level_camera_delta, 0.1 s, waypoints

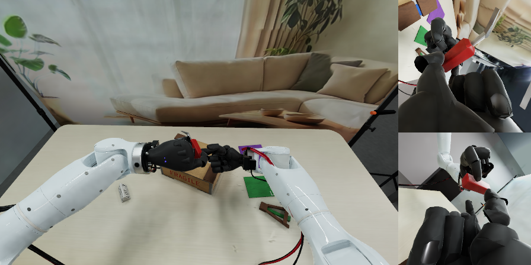R 11 444 361, -69 -73 -4, 73 -69 -1, 39, tips -13 -129 196, -10 -176 194, -20 -127 109, -5 -129 101, 11 -125 92. L -3 424 333, 64 68 34, 73 -68 -2, 21, tips -22 121 189, -24 152 183, -33 122 110, -15 126 104, -3 128 97. Camera 704, -1 70 72, 100 1 0

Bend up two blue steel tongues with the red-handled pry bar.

R497496500500500500501 L500499499499499500479t500500500
